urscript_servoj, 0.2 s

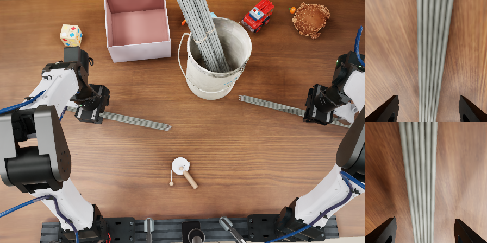R joints -22 114 71 -48 -7 86, 328 -360 18, 4 12 -99, -95 31 0, 53. L joints 5 112 70 -50 8 -74, 335 255 27, -1 -15 -99, 98 -19 1, 53. Camera 24 30 894, 31 -1 -95, -2 -100 1
servoj([-0.3765, 1.9847, 1.2401, -0.8304, -0.1298, 1.4988]) # right
rq_move(109) # right
servoj([0.0853, 1.9519, 1.2245, -0.8714, 0.1322, -1.2905]) # left
rq_move(109) # left

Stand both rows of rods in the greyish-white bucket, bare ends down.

servoj([-0.4977, 2.0080, 1.3293, -0.9054, -0.3070, 1.3293]) # right
rq_move(106) # right
servoj([0.1881, 2.0235, 1.3528, -0.9666, 0.2695, -1.1346]) # left
rq_move(106) # left
